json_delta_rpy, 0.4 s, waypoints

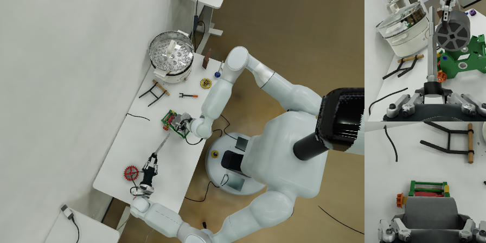R 511 -34 175, 48 -15 -87, -29 -96 1, 78. L 575 217 164, 18 -90 -39, -90 1 -45, 28. Camera 390 213 1336, 9 -21 -97, -93 -37 0

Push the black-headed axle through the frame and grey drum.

{"right": {"position": {"x": -2.2, "y": -2.5, "z": -26.4}, "rotation": {"roll": 0.7, "pitch": -0.2, "yaw": -1.0}, "grip": 0.40}, "left": {"position": {"x": 1.5, "y": -1.9, "z": -61.8}, "rotation": {"roll": 15.6, "pitch": -14.7, "yaw": 0.6}, "grip": 0.00}}
